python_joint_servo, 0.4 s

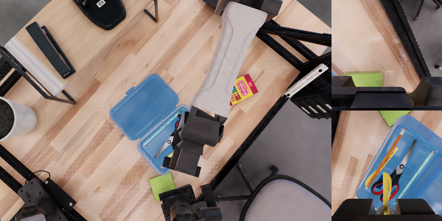R joints 10 140 126 -69 -2 -2, -170 -34 75, -8 11 -99, 92 40 -3, 7. L joints -36 128 93 -55 0 -14, -279 211 17, 0 -1 -100, -84 54 0, 47. Camera -113 19 723, 3 -5 -100, -76 -64 1
right.servo_j([0.177, 2.448, 2.207, -1.201, -0.034, -0.037])
right.gripper.move(0.007)
left.servo_j([-0.632, 2.237, 1.626, -0.955, 0.000, -0.238])
left.gripper.move(0.047)

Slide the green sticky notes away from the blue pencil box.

right.servo_j([0.103, 2.484, 2.307, -1.229, 0.030, 0.237])
right.gripper.move(0.000)
left.servo_j([-0.640, 2.251, 1.646, -0.963, -0.004, -0.272])
